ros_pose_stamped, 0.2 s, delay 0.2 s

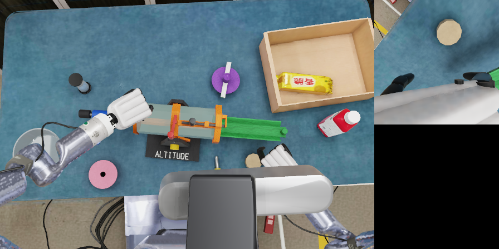R 280 -278 117, 21 -10 -97, 66 75 6, 79, tips -32 58 154, -33 147 149, -39 82 102, -49 85 83, -67 89 77. L 416 144 225, 1 0 -100, 40 -92 0, 22, tips 38 82 140, 43 120 138, 48 81 97, 58 84 76, 74 85 68. Camera 220 1 1124, 17 0 -99, -3 -100 0
right_pose: {position: {x: 0.2801, y: -0.2778, z: 0.1174}, orientation: {x: 0.356, y: 0.927, z: -0.010, w: 0.116}}
right_gripper: {position: 0.0789}
right_thumb: {thumb_x: -0.0323, thumb_y: 0.0583, thumb_z: 0.1541}
right_index: {index_x: -0.0326, index_y: 0.1468, index_z: 0.1485}
right_middle: {middle_x: -0.0385, middle_y: 0.0815, middle_z: 0.1025}
right_ring: {ring_x: -0.0494, ring_y: 0.0848, ring_z: 0.0834}
right_little: {little_x: -0.0666, little_y: 0.0888, little_z: 0.0775}
left_pose: {position: {x: 0.4161, y: 0.1442, z: 0.2248}, orientation: {x: 0.979, y: 0.202, z: 0.004, w: 0.001}}
left_gripper: {position: 0.0218}
left_thumb: {thumb_x: 0.0377, thumb_y: 0.0819, thumb_z: 0.1402}
left_index: {index_x: 0.0432, index_y: 0.1198, index_z: 0.1376}
left_middle: {middle_x: 0.0480, middle_y: 0.0814, middle_z: 0.0966}
left_ring: {ring_x: 0.0579, ring_y: 0.0837, ring_z: 0.0759}
left_little: {little_x: 0.0742, little_y: 0.0852, little_z: 0.0684}

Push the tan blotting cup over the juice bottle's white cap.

right_pose: {position: {x: 0.2248, y: -0.2343, z: 0.0537}, orientation: {x: 0.242, y: 0.961, z: -0.028, w: 0.127}}
right_gripper: {position: 0.0788}
right_thumb: {thumb_x: -0.0322, thumb_y: 0.0592, thumb_z: 0.1539}
right_index: {index_x: -0.0327, index_y: 0.1460, index_z: 0.1486}
left_pose: {position: {x: 0.4161, y: 0.1441, z: 0.2249}, orientation: {x: 0.979, y: 0.202, z: 0.005, w: 0.001}}
left_gripper: {position: 0.0093}
left_thumb: {thumb_x: 0.0378, thumb_y: 0.0818, thumb_z: 0.1403}
left_index: {index_x: 0.0432, index_y: 0.1195, index_z: 0.1375}
